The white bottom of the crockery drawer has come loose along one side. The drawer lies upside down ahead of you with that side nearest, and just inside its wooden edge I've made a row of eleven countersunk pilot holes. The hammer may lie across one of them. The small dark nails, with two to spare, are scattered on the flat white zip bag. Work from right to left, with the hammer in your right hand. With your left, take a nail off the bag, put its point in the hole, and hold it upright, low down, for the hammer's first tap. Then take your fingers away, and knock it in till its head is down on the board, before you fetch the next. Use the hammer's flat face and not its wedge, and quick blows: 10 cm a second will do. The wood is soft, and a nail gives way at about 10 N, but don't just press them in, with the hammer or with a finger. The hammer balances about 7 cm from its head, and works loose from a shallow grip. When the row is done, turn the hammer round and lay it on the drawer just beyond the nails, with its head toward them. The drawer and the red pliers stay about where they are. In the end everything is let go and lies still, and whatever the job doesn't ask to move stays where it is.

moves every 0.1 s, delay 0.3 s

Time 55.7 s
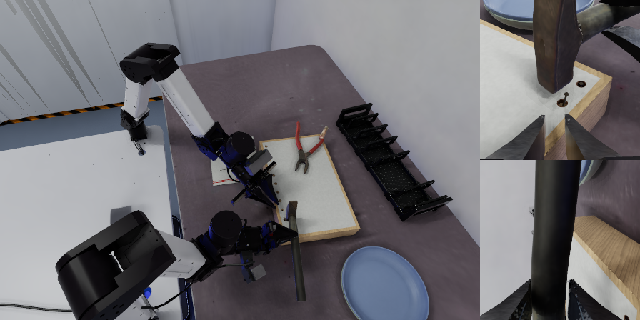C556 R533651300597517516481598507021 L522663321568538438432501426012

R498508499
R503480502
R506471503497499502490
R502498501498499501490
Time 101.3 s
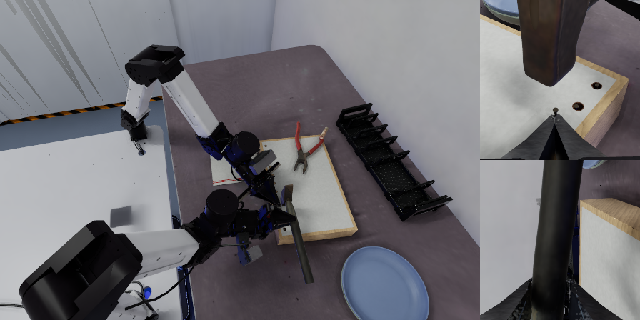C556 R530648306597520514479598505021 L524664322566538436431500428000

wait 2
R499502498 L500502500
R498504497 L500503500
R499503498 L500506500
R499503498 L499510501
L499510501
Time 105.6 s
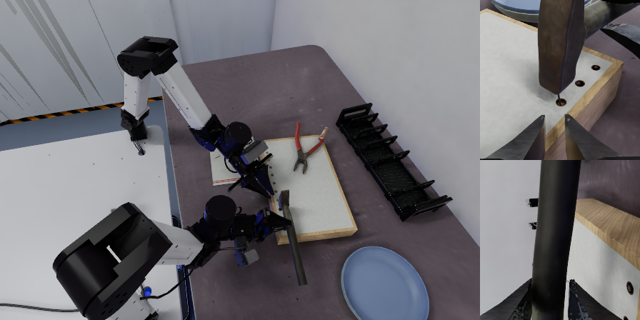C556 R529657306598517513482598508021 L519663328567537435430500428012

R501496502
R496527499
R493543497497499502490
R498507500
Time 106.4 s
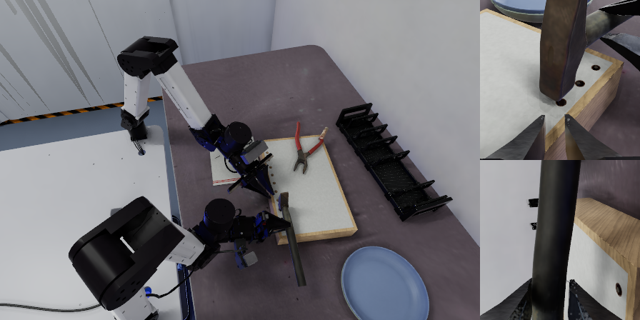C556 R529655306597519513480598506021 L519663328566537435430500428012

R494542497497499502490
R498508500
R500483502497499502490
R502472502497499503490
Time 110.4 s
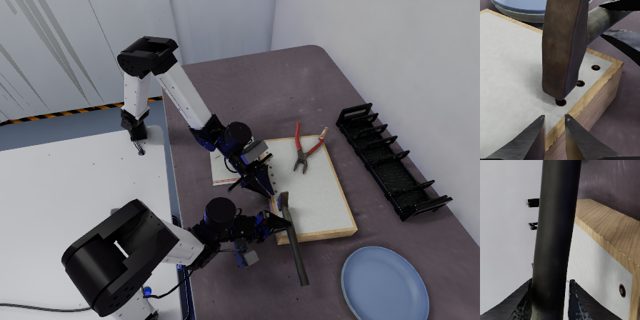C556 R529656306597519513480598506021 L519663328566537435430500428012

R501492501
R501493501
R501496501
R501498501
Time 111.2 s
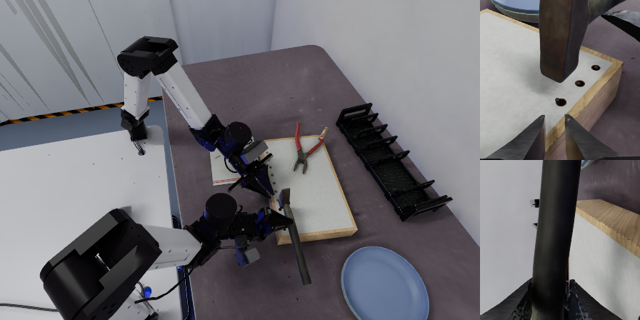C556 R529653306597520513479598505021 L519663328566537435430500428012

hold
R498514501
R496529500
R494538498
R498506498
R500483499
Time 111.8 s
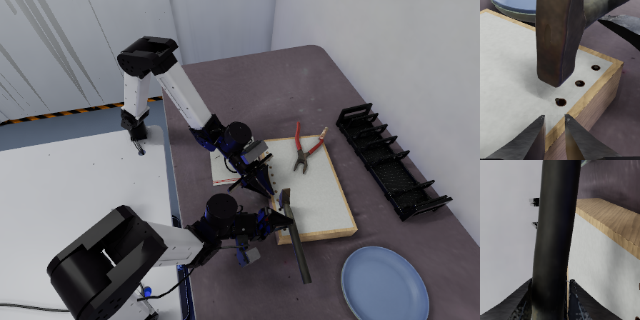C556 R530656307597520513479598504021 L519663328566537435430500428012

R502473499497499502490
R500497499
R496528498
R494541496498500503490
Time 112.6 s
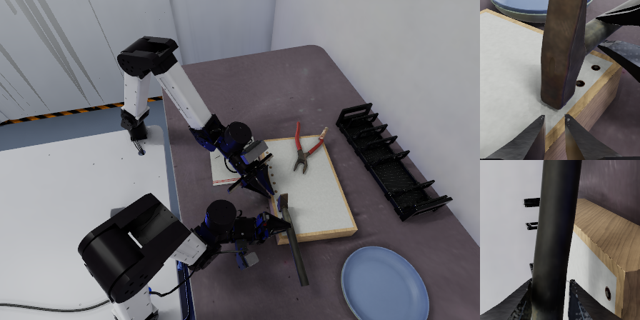C556 R530660306598517514481598507021 L519663328566537435430500428012

R500491499
R501492500
R500494499
R500494500
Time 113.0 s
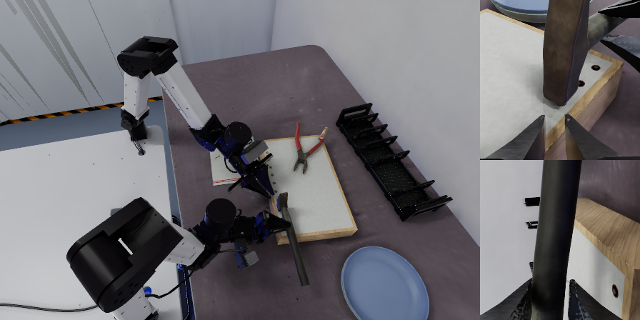C556 R529657306597519514480598505021 L519663328566537435430500428012

R501494500
R501494500
R501494499
R501497499
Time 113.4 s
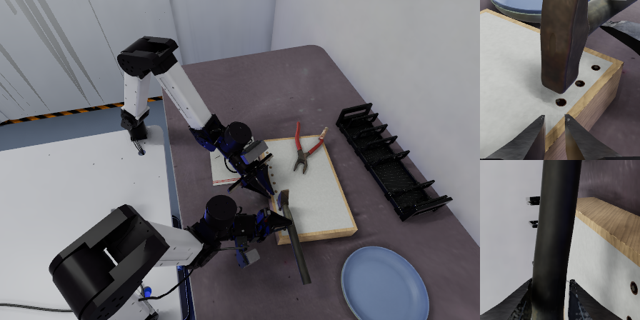C556 R529654306597520514479598505021 L519663328566537435430500428012

hold
hold
hold
hold
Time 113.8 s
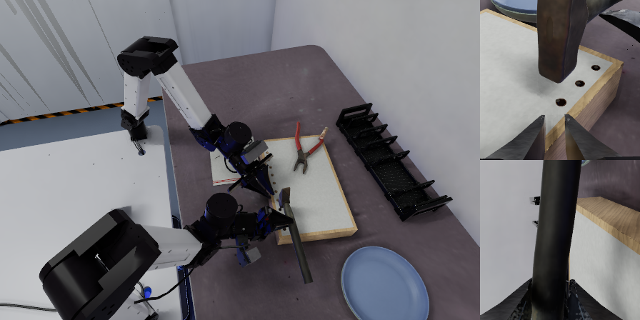C556 R530652306597520514479598504021 L519663328566537435430500428012

R503501501
R506503504
R500517501
R493529498
R488535495
R498498499
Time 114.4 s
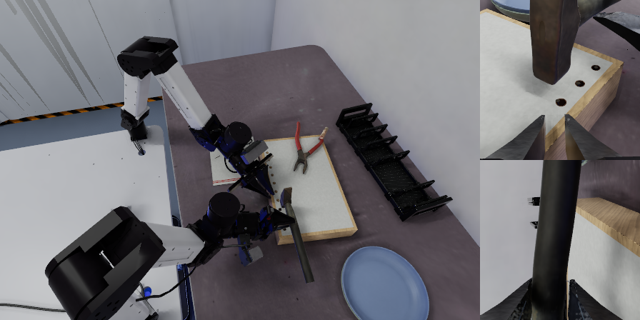C556 R531654307597521514479598504021 L519663328566537435430500428012

R507473503
R502491501498499502490
R493521497
R486544494497500503490
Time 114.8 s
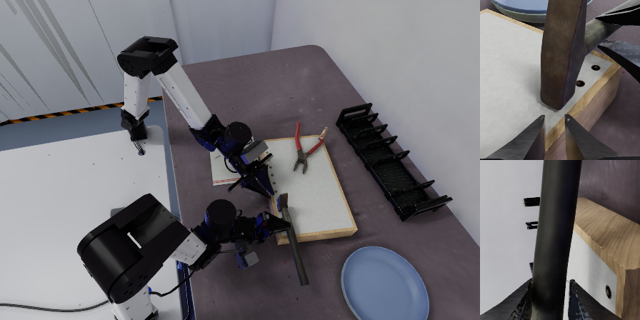C556 R531655307597519514480598505021 L519663328566537435430500428012

R498502499
R508472503497499502490
R502491501497499502490
R493521497
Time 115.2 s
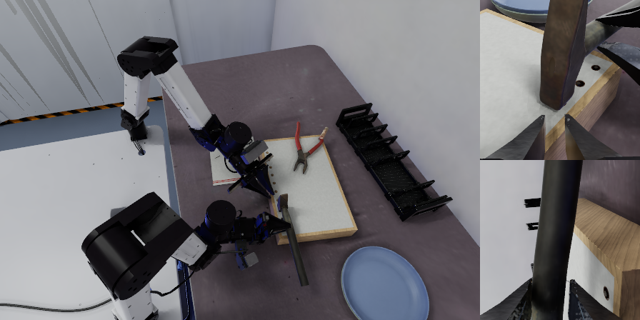C556 R529660306597518513481598507021 L519663328566537435430500428012

R486541494497500503490
R491523496
R501492500
R509471503497499503490
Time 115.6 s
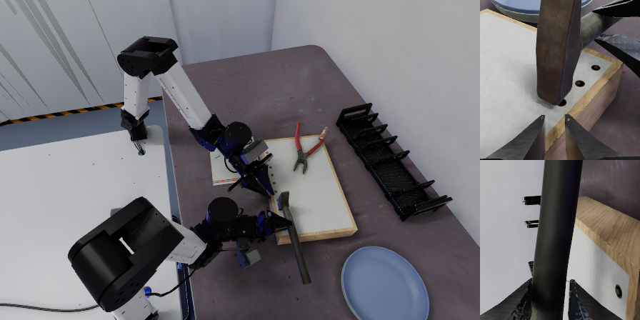C556 R530659307597519514480598506021 L519663328566537435430500428012

R508476503
R502494501
R498509499497499503490
R498506499
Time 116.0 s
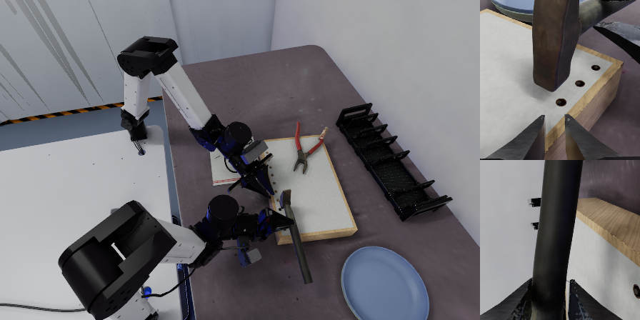C556 R532651307598517513482598508021 L519663328566537435430500428012

R499503499
R499503499
R499502499
hold
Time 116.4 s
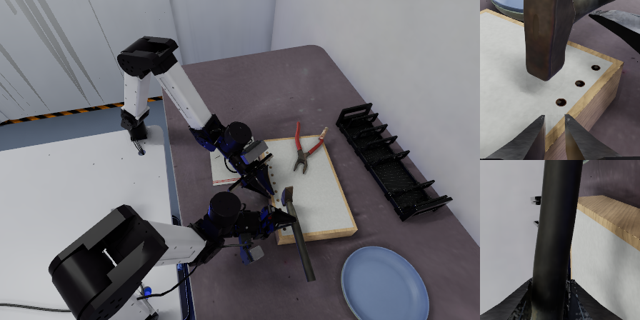C556 R531653307597520514479598505021 L519663328566537435430500428012

hold
hold
hold
R496514499
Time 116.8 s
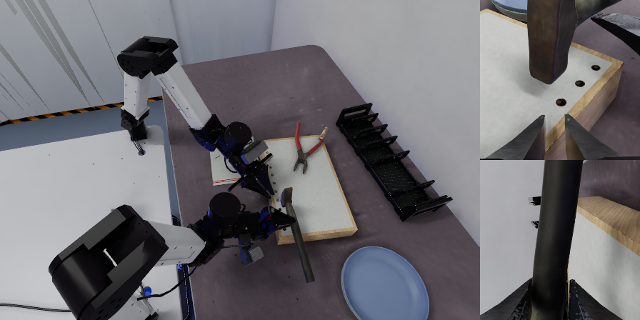C556 R531653307597520514479598505021 L519663328566537435430500428012

R491528497
R488535496
R500495500
R509470503
R504489502497499501490
R494518499
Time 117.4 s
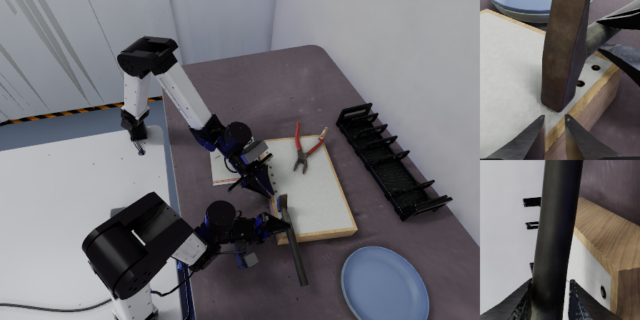C556 R529660306597518514481598507021 L519663328566537435430500428012

R487541495497500502490
R499499500
R509470504
R504489502498499502490
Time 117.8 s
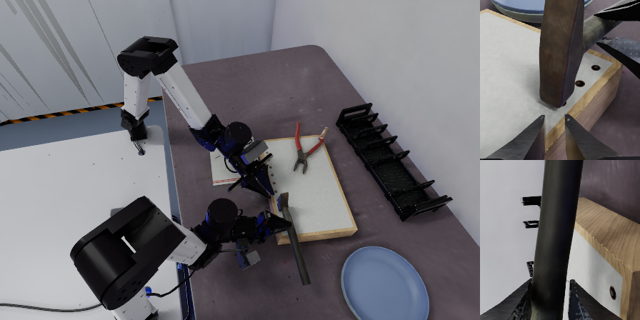C556 R529660306598517514481598507021 L519663328566537435430500428012

R494518498
R488538495498499503490
R492521498
R502491502
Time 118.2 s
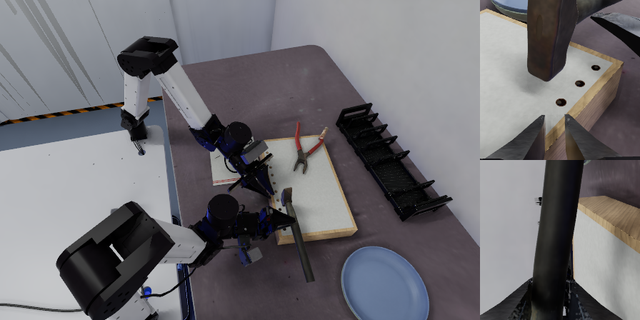C556 R530656307597518514481598506021 L519663328566537435430500428012

R510469505496499503490
R509474505
R503491503
R499507500498500502490
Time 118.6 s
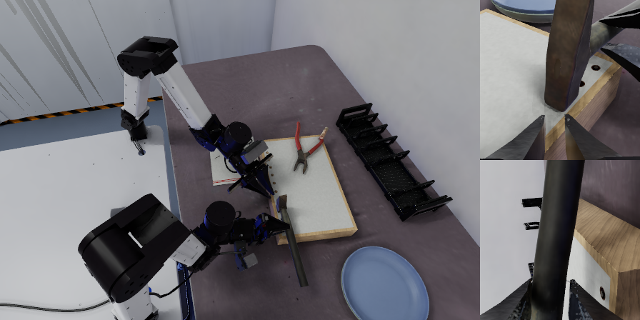C556 R530656306597520514480598505021 L519663328566537435430500428012

R499503500
hold
hold
hold
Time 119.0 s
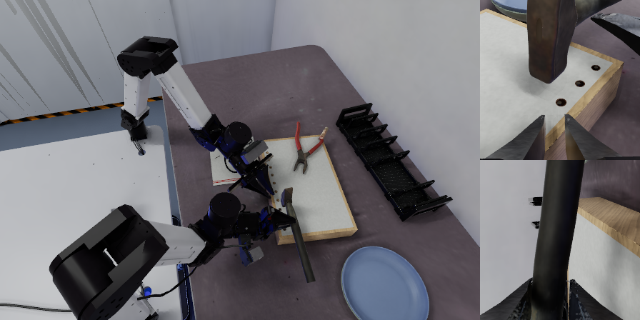C556 R531654307597520514479598504021 L519663328566537435430500428012

hold
hold
hold
R496514498
R491528496
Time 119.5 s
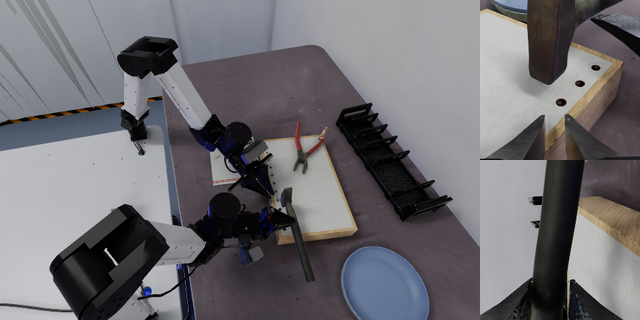C556 R531653307597520514479598505021 L519663328566537435430500428012

R488537495
R500498499
R509469503
R504489502497499502490
R495522500498498502490
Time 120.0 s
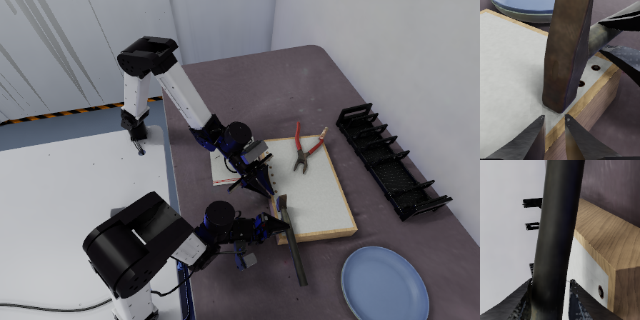C556 R529660306597518513481598507021 L519663328566537435430500428012

R489542496496498503490
R493524498
R502490503
R509468505496499503490
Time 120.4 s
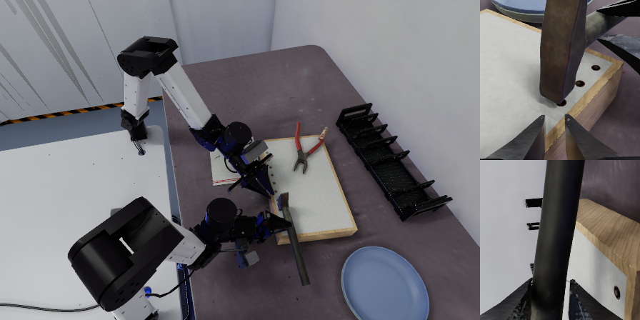C556 R529660306597518513481598507022 L519663328566537435430500428012

R509474505497499502490
R504494502497499502490
R499510500496499504490
R500506500498499502490
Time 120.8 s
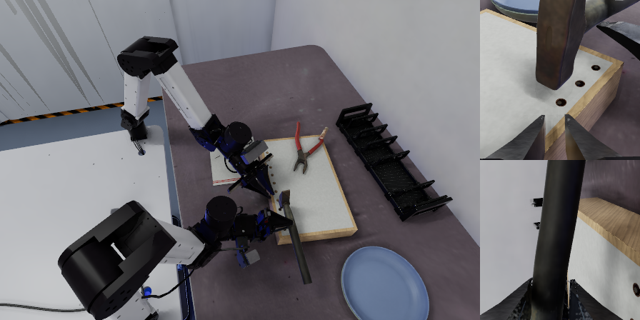C556 R531650307598516513483598509022 L519663328566537435430500428012

R500503500
R500502501
hold
hold
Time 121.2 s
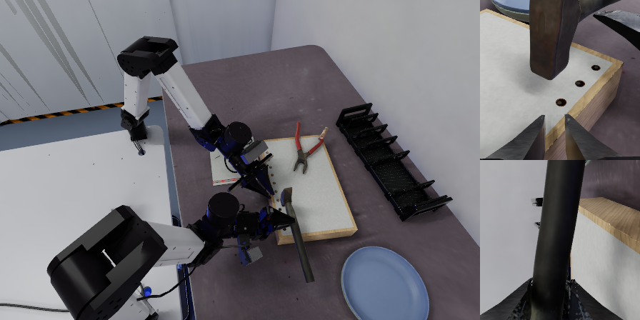C556 R531653307597519514480598506022 L519663328566537435430500428012

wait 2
R499497503 L497499507506504500500
R498493507 L494498515512508500500
R497489509 L493498516516512499500
R497487509 L493501513517514499500
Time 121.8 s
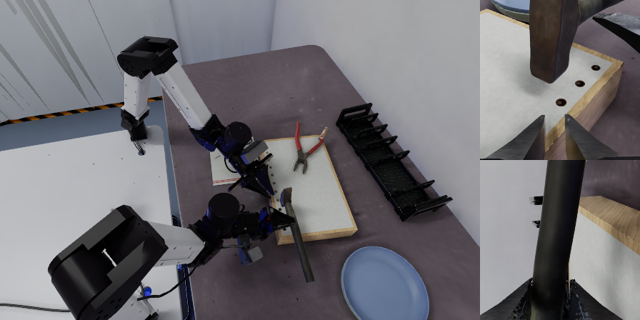C556 R531653307597520514479598505022 L519663329566539435429501429012

R497488508 L491504511517515500500
R497489508 L491503512517514500500
R498492505 L491503512518514499500
R500496501 L491503513518514499500
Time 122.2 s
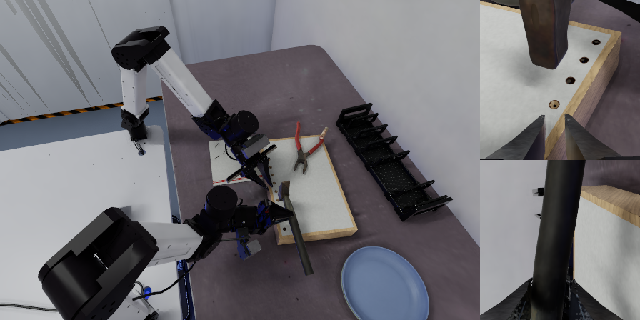C556 R529650311597520515479598504022 L518662334558549435421514440012

R501498499 L490503513517515500500
R501497499 L490503513517515500500
R501497499 L490504513517515500500
R501497499 L490504514517514500500
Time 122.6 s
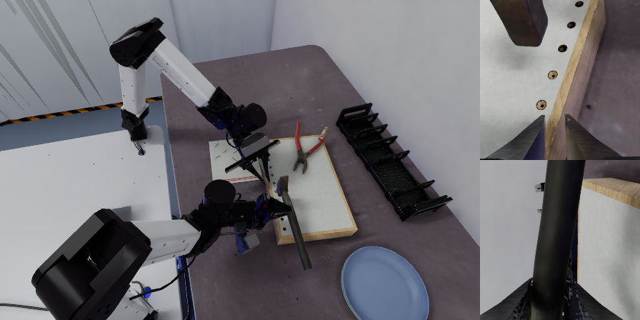C556 R529648312597520515479598504022 L516662340547564440412528461012

R500498499 L491505516518514500500
R500498500 L491506516518514500500
L491506516518514500500
L491506516518513501500
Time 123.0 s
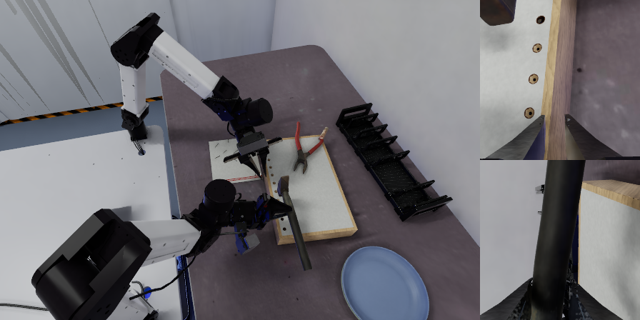C556 R529648312597520514479598504022 L514662344539574445408534481012

L492506516518513501500
L491507515518514500500
L491507514517514500500
L491506513517514501500
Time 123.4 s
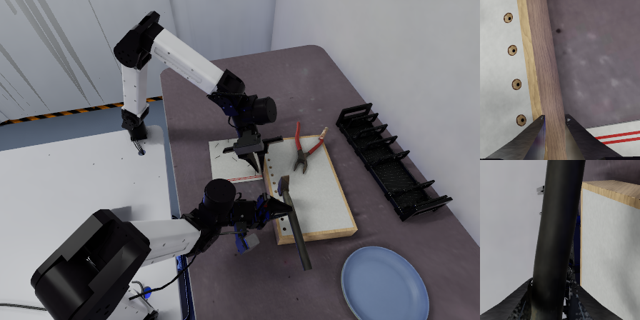C556 R529648312597520514479598505022 L512663350532585457407537504012

L491506513518514501500
L491507513518514501500
L491507512517514501500
L492507512517514500500
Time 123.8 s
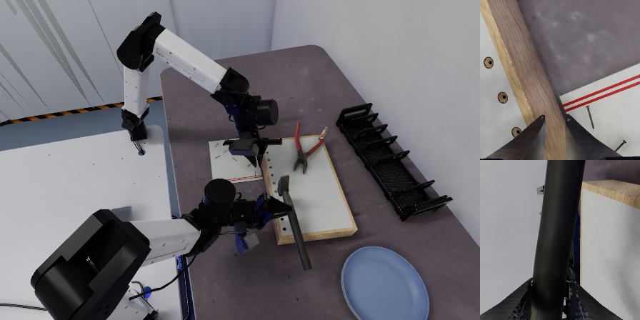C556 R529648312597520514479598505022 L510665356527593474411534530012

L493507512518514500500
L493507511518514501500
L493507510518514501500
L493507510517514501500
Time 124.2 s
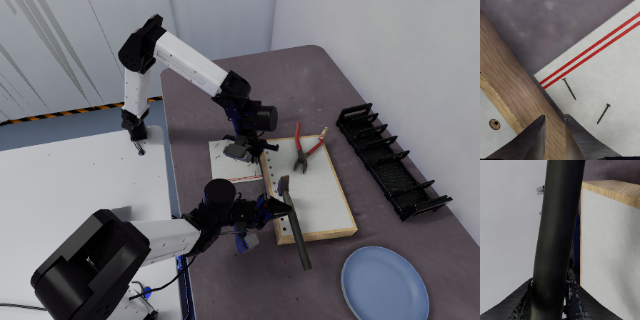C556 R529648312597520514479598505022 L509667360525596488417527549012

L494508509517514501500
L494509509518514501500
L493511508514510501500
L493511506509507502500
